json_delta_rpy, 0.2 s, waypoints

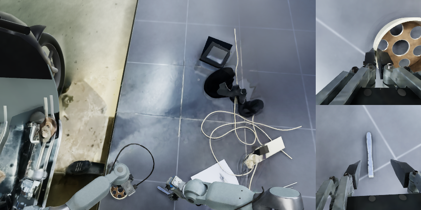R 273 -86 259, 14 30 -94, 83 -56 -5, 56. L 314 157 222, 1 -1 -100, -56 83 -1, 5. Camera 79 -36 1670, 45 1 -89, -1 -100 -2

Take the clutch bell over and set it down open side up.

{"right": {"position": {"x": -1.9, "y": 0.1, "z": -2.5}, "rotation": {"roll": -1.6, "pitch": -0.5, "yaw": 0.6}}, "left": {"position": {"x": -3.8, "y": 4.0, "z": -11.2}, "rotation": {"roll": 0.6, "pitch": 0.5, "yaw": -0.3}, "grip": 0.00}}
